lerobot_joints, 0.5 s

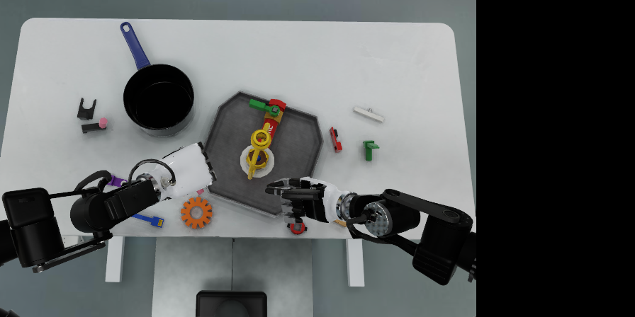R joints 98 -54 -22 116 50 -21 -20, 329 -66 162, 34 94 -2, 40 -16 -90, 30, tips -54 112 197, -55 178 187, -64 128 153, -84 130 144, -104 131 134. L joints -103 48 15 -118 94 -17 6, 339 85 157, -13 -8 -99, 48 -88 1, 11, tips 38 132 190, 45 176 196, 56 131 159, 76 135 150, 96 137 141. Camera 181 -6 993, 24 0 -97, 2 -100 0
{"right_j1.pos": 98.0, "right_j2.pos": -54.2, "right_j3.pos": -21.9, "right_j4.pos": 115.5, "right_j5.pos": 50.2, "right_j6.pos": -21.0, "right_j7.pos": -20.4, "right_grip.pos": 30, "right_thumb_x.pos": -53.7, "right_thumb_y.pos": 112.4, "right_thumb_z.pos": 196.5, "right_index_x.pos": -55.4, "right_index_y.pos": 178.2, "right_index_z.pos": 186.8, "right_middle_x.pos": -63.5, "right_middle_y.pos": 128.3, "right_middle_z.pos": 152.7, "right_ring_x.pos": -84.0, "right_ring_y.pos": 130.5, "right_ring_z.pos": 144.2, "right_little_x.pos": -103.6, "right_little_y.pos": 130.9, "right_little_z.pos": 133.8, "left_j1.pos": -103.2, "left_j2.pos": 47.9, "left_j3.pos": 14.6, "left_j4.pos": -118.2, "left_j5.pos": 93.8, "left_j6.pos": -17.2, "left_j7.pos": 6.0, "left_grip.pos": 12, "left_thumb_x.pos": 37.9, "left_thumb_y.pos": 132.2, "left_thumb_z.pos": 189.8, "left_index_x.pos": 45.2, "left_index_y.pos": 175.8, "left_index_z.pos": 195.8, "left_middle_x.pos": 55.7, "left_middle_y.pos": 130.6, "left_middle_z.pos": 159.1, "left_ring_x.pos": 75.7, "left_ring_y.pos": 134.5, "left_ring_z.pos": 150.2, "left_little_x.pos": 95.6, "left_little_y.pos": 137.5, "left_little_z.pos": 140.9}

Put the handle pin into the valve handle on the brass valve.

{"right_j1.pos": 87.9, "right_j2.pos": -38.9, "right_j3.pos": -10.3, "right_j4.pos": 119.7, "right_j5.pos": 83.9, "right_j6.pos": -29.2, "right_j7.pos": 3.8, "right_grip.pos": 28, "right_thumb_x.pos": -53.8, "right_thumb_y.pos": 113.1, "right_thumb_z.pos": 196.5, "right_index_x.pos": -55.4, "right_index_y.pos": 177.6, "right_index_z.pos": 186.9, "right_middle_x.pos": -63.5, "right_middle_y.pos": 128.3, "right_middle_z.pos": 152.7, "right_ring_x.pos": -84.0, "right_ring_y.pos": 130.5, "right_ring_z.pos": 144.2, "right_little_x.pos": -103.6, "right_little_y.pos": 130.9, "right_little_z.pos": 133.8, "left_j1.pos": -103.2, "left_j2.pos": 47.9, "left_j3.pos": 14.6, "left_j4.pos": -118.2, "left_j5.pos": 93.8, "left_j6.pos": -17.2, "left_j7.pos": 6.0, "left_grip.pos": 0, "left_thumb_x.pos": 37.9, "left_thumb_y.pos": 132.2, "left_thumb_z.pos": 189.9, "left_index_x.pos": 45.2, "left_index_y.pos": 175.7, "left_index_z.pos": 195.8, "left_middle_x.pos": 55.7, "left_middle_y.pos": 130.6, "left_middle_z.pos": 159.1, "left_ring_x.pos": 75.7, "left_ring_y.pos": 134.5, "left_ring_z.pos": 150.2, "left_little_x.pos": 95.6, "left_little_y.pos": 137.5, "left_little_z.pos": 140.9}
